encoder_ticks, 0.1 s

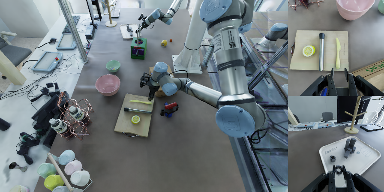R joints 30 -96 102 -51 66 82, 505 -492 58, 68 -17 -71, -25 -97 0, 29. L joints -38 -76 -119 -120 -107 -56, 358 473 107, 17 -2 -99, -14 -99 0, 42. Camera 397 1114 1000, 1 -59 -81, -100 -2 1
2394,959,3214,1473,2793,2978,29,1613,1181,691,682,827,1415,42

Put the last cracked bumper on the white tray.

2388,976,3156,1506,2790,2987,0,1613,1181,691,682,827,1415,42
